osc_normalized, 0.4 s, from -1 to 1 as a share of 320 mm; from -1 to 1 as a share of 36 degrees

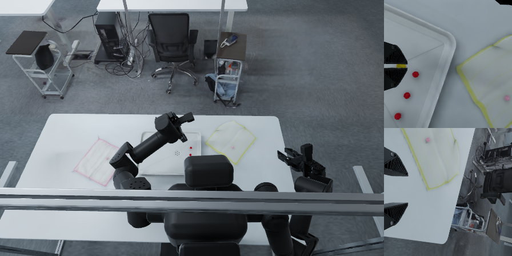R 376 -440 168, 76 32 -56, 38 -92 0, 41. L 482 101 102, 8 -34 -94, -95 -32 4, 7. Camera -194 29 1246, 55 2 -83, 2 -100 -1

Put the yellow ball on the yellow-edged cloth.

[0.000, 0.000, 0.000, 0.000, 0.000, 0.000, 0.22, 0.036, -0.179, -0.024, -0.058, -0.027, -0.071, 0.86]
